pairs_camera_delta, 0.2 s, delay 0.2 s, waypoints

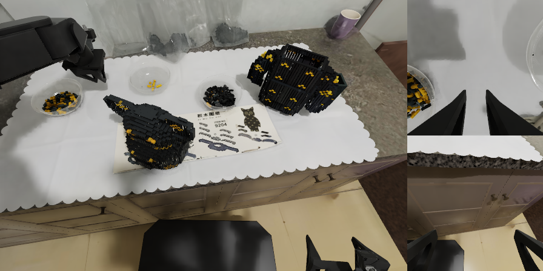R 308 256 435, 13 -47 87, 98 -4 -17, 99. L -336 -183 584, -3 35 94, 100 -2 4, 25. Base. Camera 502, 1 -50 -87

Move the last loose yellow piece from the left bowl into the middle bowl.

R: position x=+0 y=-1 z=+0 rotation rx=+0.6 ry=+0.2 rz=-0.8 | L: position x=-98 y=+16 z=-5 rotation rx=-1.7 ry=-0.8 rz=-2.0 grip=+1 | base forward=+0 left=+0 turn_left=+0.1
